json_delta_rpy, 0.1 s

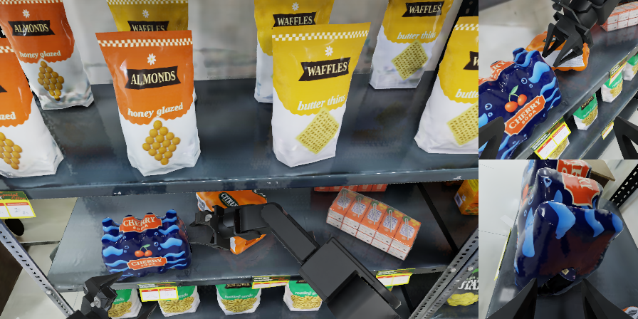R 519 142 120, 16 87 -46, 94 0 33, 40. L 338 251 173, 79 -55 -29, -61 -75 -25, 99. Camera -14 29 869, 73 -1 -68, -4 -100 -2

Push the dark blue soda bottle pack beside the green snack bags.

{"left": {"grip": 1.00}}
